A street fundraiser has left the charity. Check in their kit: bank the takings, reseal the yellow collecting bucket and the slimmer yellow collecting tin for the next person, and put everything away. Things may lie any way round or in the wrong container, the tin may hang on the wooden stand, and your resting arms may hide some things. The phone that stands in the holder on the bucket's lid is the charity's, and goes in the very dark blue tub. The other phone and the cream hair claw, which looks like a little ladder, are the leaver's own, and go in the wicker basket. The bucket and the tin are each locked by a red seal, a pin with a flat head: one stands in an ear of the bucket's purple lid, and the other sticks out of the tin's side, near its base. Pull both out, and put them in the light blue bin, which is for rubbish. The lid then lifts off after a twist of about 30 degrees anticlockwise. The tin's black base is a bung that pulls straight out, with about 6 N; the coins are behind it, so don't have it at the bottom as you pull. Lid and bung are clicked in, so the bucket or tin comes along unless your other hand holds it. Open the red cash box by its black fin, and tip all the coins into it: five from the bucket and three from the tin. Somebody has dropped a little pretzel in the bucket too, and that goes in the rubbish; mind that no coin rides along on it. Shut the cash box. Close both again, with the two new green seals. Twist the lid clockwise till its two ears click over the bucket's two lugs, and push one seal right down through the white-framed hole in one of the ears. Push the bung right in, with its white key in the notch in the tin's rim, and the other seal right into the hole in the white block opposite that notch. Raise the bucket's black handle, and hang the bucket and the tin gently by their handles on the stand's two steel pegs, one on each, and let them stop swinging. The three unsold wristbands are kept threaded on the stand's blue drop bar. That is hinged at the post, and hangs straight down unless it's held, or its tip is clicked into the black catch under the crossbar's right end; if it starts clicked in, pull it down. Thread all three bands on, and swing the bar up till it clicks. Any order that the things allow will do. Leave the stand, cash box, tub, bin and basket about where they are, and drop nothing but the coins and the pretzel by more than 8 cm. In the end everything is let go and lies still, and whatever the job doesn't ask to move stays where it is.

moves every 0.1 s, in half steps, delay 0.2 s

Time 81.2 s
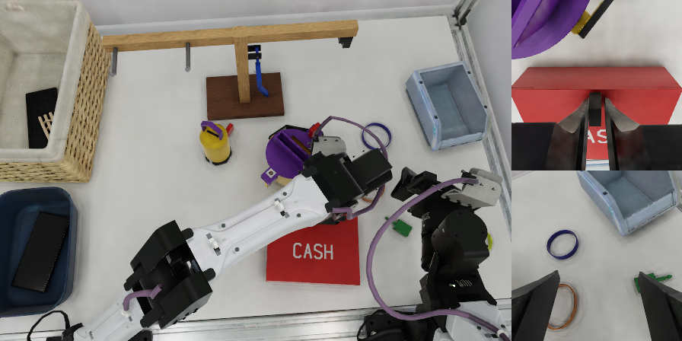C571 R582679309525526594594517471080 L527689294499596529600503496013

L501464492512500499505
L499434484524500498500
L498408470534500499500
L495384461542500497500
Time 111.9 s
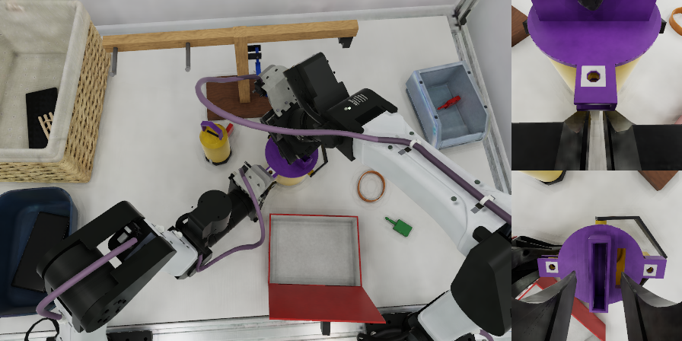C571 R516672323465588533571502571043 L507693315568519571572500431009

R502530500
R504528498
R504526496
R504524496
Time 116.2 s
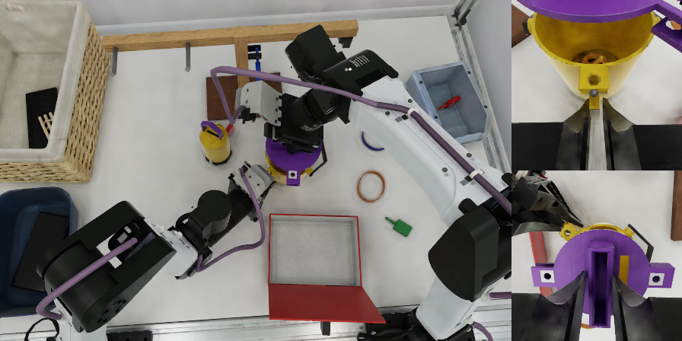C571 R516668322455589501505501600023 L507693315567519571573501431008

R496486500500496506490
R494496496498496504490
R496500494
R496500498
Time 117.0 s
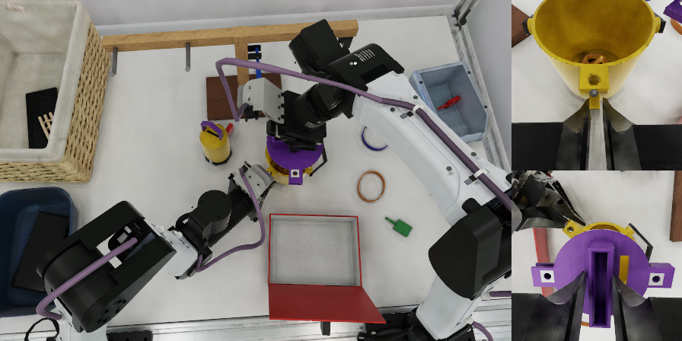C571 R516665322453588499502502600023 L507693315567519571573501431008

hold
R516486497504516504490
R535474493505532506490
R549462486509546509490
R560442483513556511490
R559430489519560512490
R559434495519562510490
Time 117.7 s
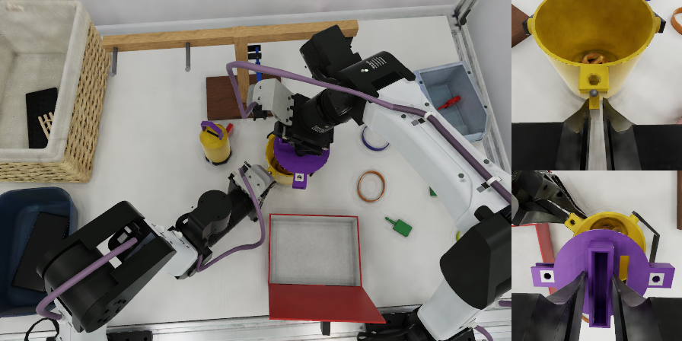C571 R520665320452588503513503599023 L507693315567519571573501431008

R560446497517564507490
R562456497513564507490
R564460497513566507490
R566456497515566507490
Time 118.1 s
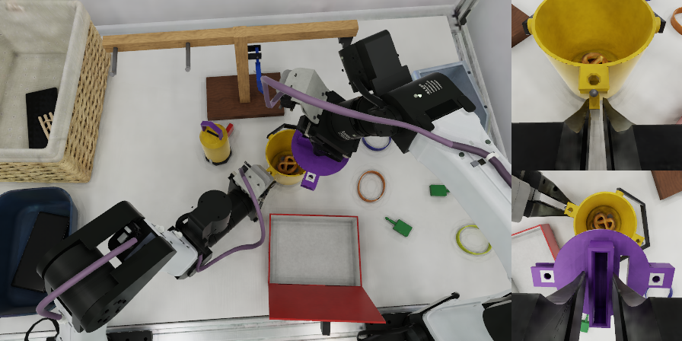C571 R528655316450584522537498593023 L507693315567519571573501431008

R566454497515566507490
R566452497515566507490
R566456499515566507490 L505472490496496500493
R564460499515564507490 L507444483490492497493
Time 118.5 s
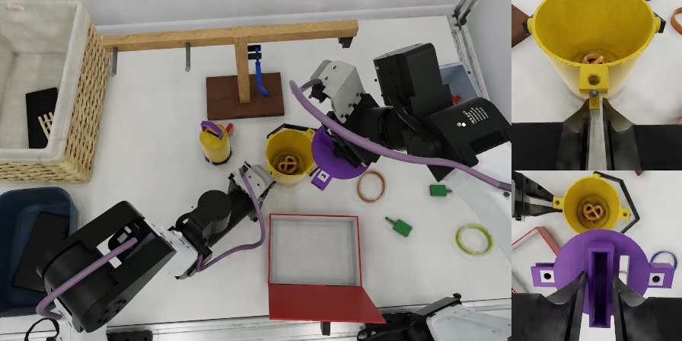C571 R536649313455581538561496580023 L507693315567519571573501431008

R552472502514552505490 L505442482488492497493
R554472502514552505490 L514430471481484492493
R556470501514554505490 L519442459471476492493
R550478502512548505490 L513472463468476497493
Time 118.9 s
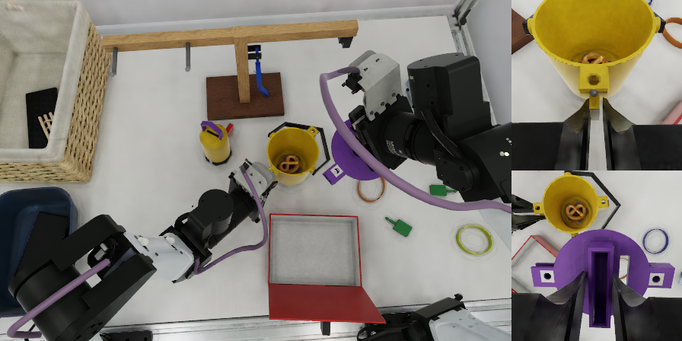C571 R543642311463577551578496563023 L508686313567520572573498432008

R556472499512552505490 L517464461466472495493
R563470495512556505490 L519454467463466491493
R554480496508548503490 L512458481470468494493
R559472493510552503490 L518446473469466489493
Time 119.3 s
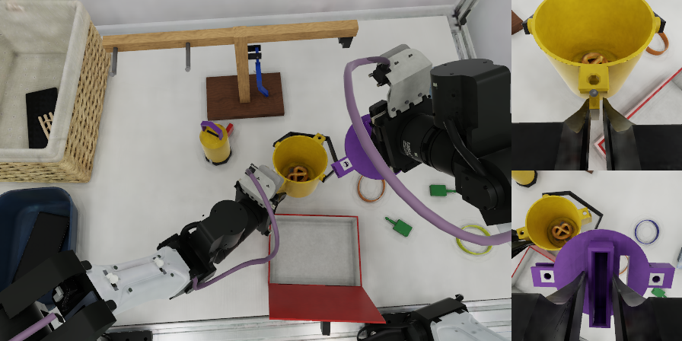C571 R547638310470574560588497548023 L511680304563529572578487438008

R563466493512554505490 L519444467467464489493
R573456490516562505490 L520444455459460491493
R579446490519566508490 L522438448457458488493
R579436490521568508490 L518440447455456490493
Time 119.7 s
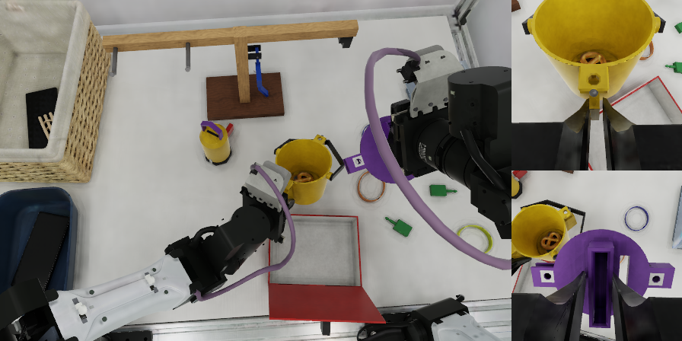C571 R553636308480574565595499530023 L515674298555538574583475451008

R579436490521570508490 L512448447452454492493
R563452495518556503490 L506460446452452494493
R546470500512540501490 L503466444452452496493
R532482503510528499490 L503472442452452498493
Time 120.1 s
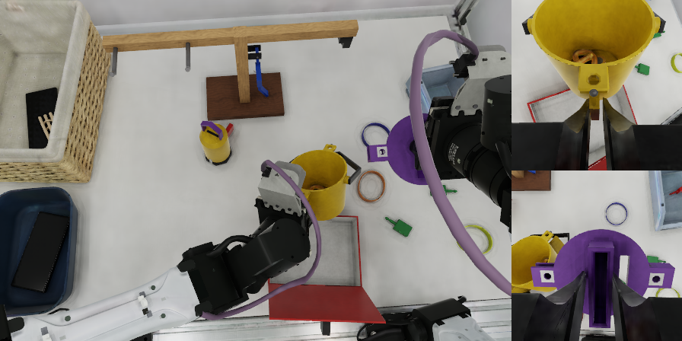C571 R560630306493570571600501508023 L521664290550548572586462467008

R526484506510520499490 L503480444452452500493
R521484510510518497490 L504494444454454502493
R521482510512516497490 L503506442453454506493
R519482510512514497490 L501508442453454506493
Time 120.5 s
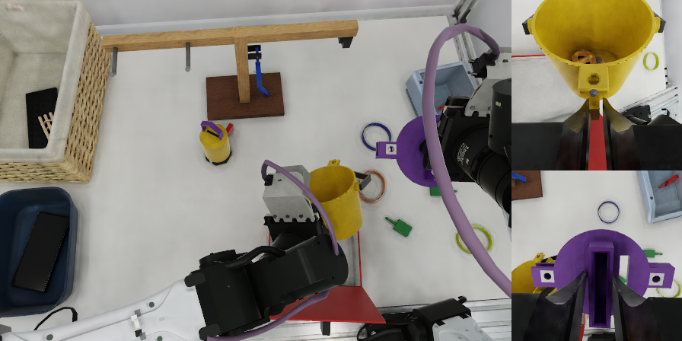C571 R563628305500569572600503497023 L527654278543562566585448494008

R513484509510510497490 L503504440453456506493
R507486509508506499490 L505504438454456504493
R503490508506502500490 L505506436452458504493
R500494506 L503512438452462502493
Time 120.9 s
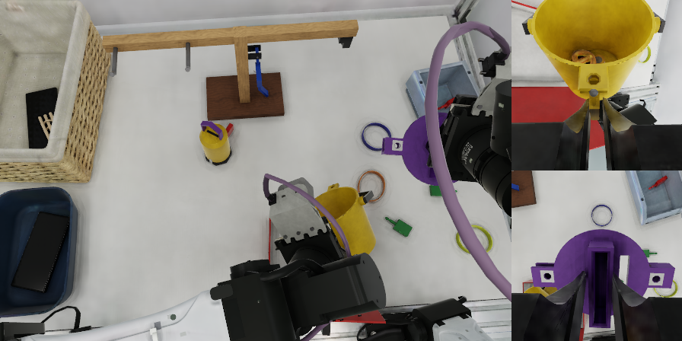C571 R566627305506568574600501491023 L531651269535574558582446520008

R498496504 L499518444452464502493
L485522465454474496493
L477524486457482490493
L470526504459490485493
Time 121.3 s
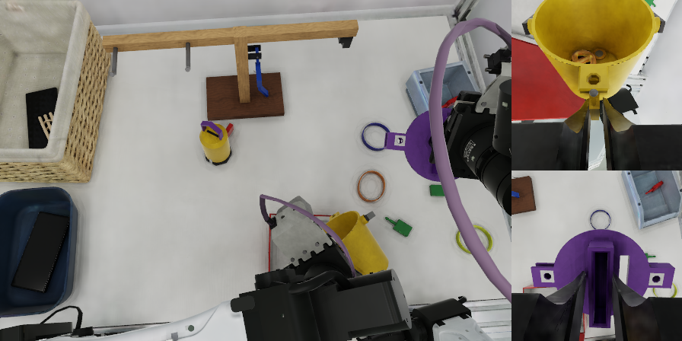C571 R566626306507566575600501490023 L534649260532584545573449544008

L462518519462492479493
L468502527466494469493
L480492524469498463493
R496502498 L484502519469500461493
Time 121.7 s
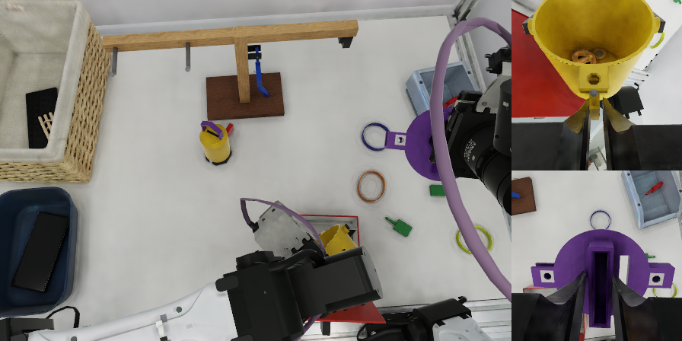C571 R566626306507566575599502490023 L530655259534590529568455558008

R496502498 L488512519467502461493
L488520519467504463493
L488520519469506463493
L493512517471508462493
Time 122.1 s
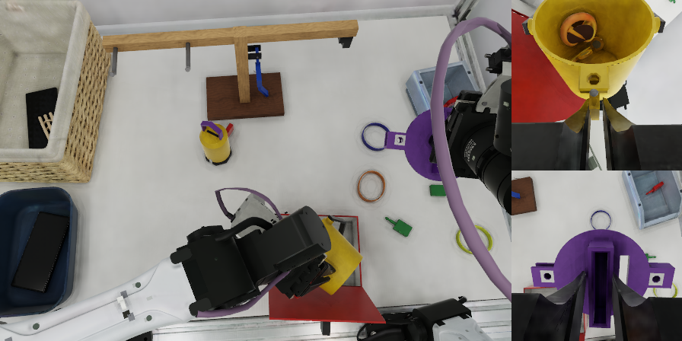C571 R566626306506566575599502490023 L525657263546587519559454567008

L493506513475508462493
L500492504482510468493
L500490502484510471493
L500488500486510473493
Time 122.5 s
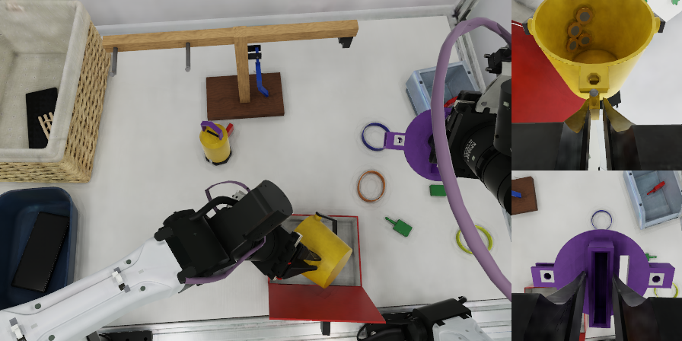C571 R566626306506566575600502491023 L521664268559581506550458576008

L494496502484508475493
L494498502487508483493
L494498500487508485493
L494498498487508485493
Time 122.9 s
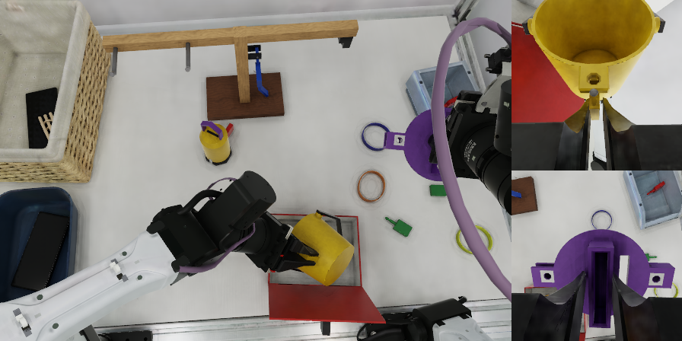C571 R566626306506566575600502491023 L521665269567574501546457578008

L490508499485506487493
L486514501483506489493
L490512499485506491493
L494508496489506493493
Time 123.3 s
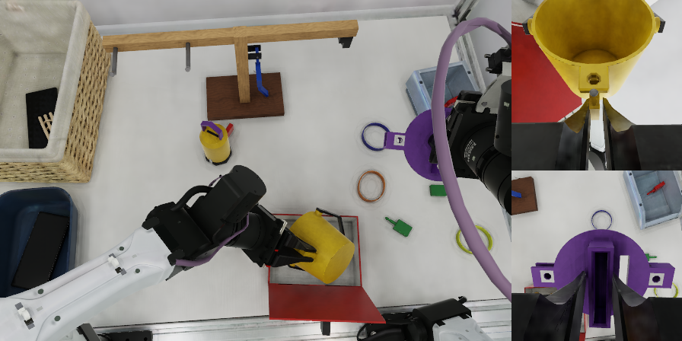C571 R566626306506566575600502491023 L520664271572569498544456579008

L499510492490506495493
L499512490490506499493
L497514490490506499493
L497514492490504501493
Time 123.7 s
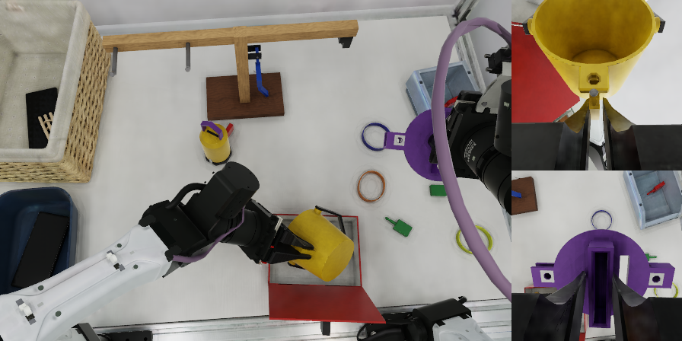C571 R566626306506566575600502491023 L520664271575566497542456579008

L497514492490504501493
L496516496492502503493
L496514498494502504493
L496510498
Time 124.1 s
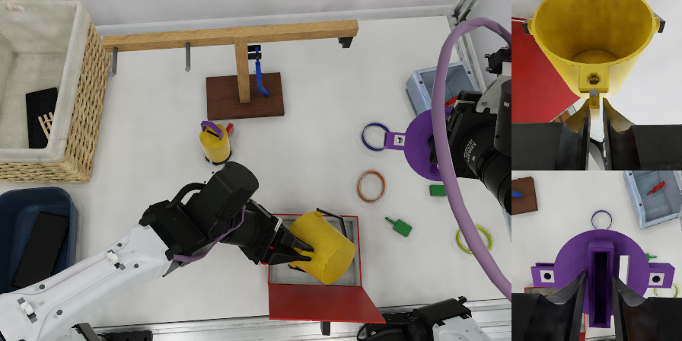C571 R566626306506566575600502491023 L520664271576565494543457579008

L496506498
L498504496
L498504498
L498504498
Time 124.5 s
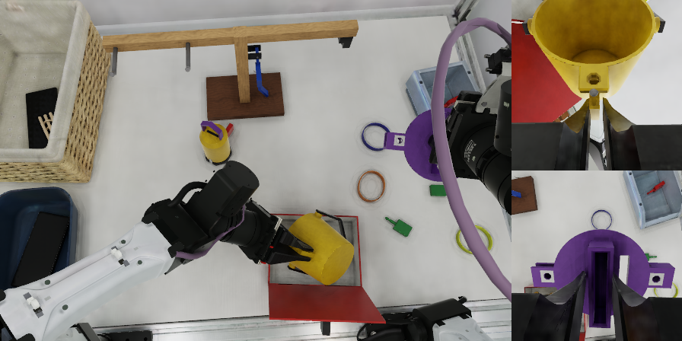C571 R566626306506566575600502491023 L520665271575565493544459580008

hold
hold
hold
hold
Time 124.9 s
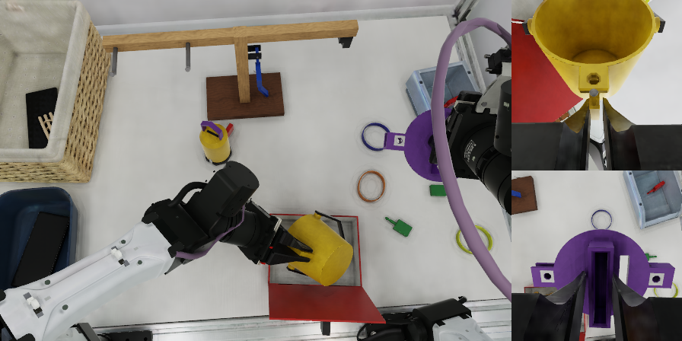C571 R566626306506566575600502491023 L519666270575566492544460580008

hold
L495470508510502501493
L491442513520506504493
L493440515520506502493
L491434531536508501493
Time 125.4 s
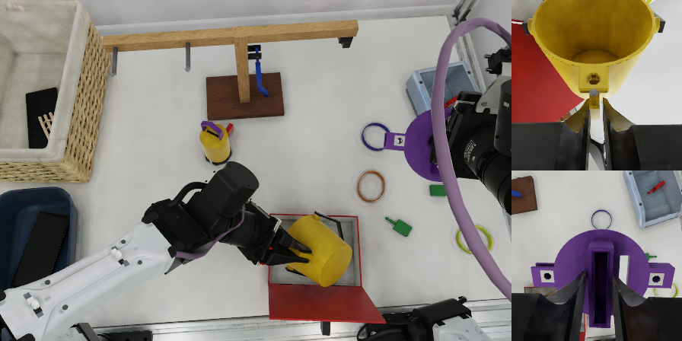C571 R566626306506566575600502491023 L519666270574567491546460580008

L483446537548510502493
L477458542556512504493
L474458548564514505493
L476462552566514503493
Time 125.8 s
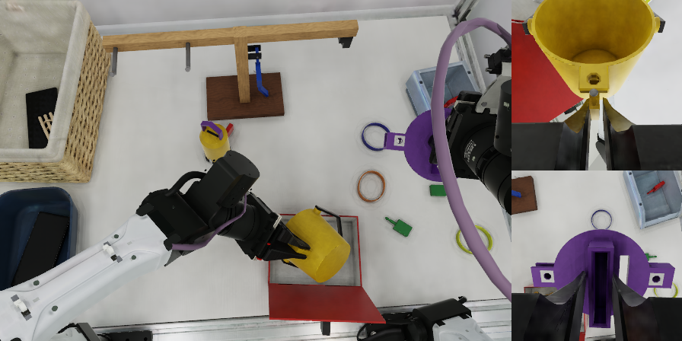C571 R566626306506566575600502491023 L517662272572570493552454572008

L476464552570516504493
L476468554570516504493
L477470556572516504493
L479472559572516504493
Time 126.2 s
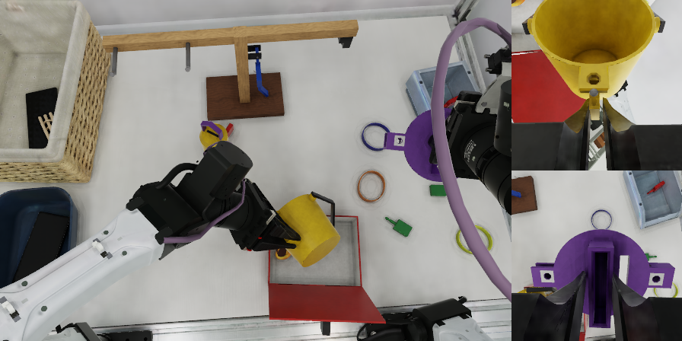C571 R566626306506566575600502491023 L514662277569572502559442557008

L479474561574516504493
L481478563574516502493
L481482565576516502493
L479492565576516502493
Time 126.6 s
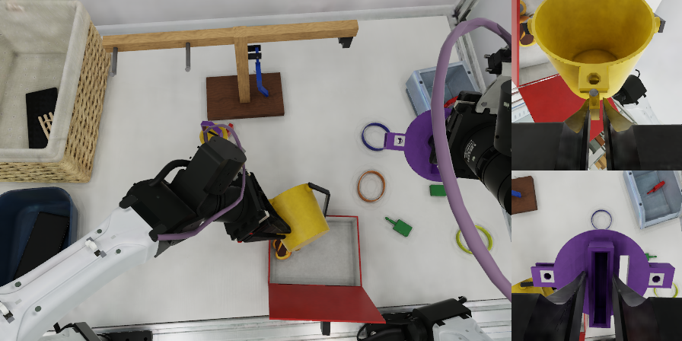C571 R566626306506566575600502491023 L510664282567573514567433532008

L477496562574514502493
L479498565576514502493
L480494569576514500493
R475514508496486496490 L484488571578514500493
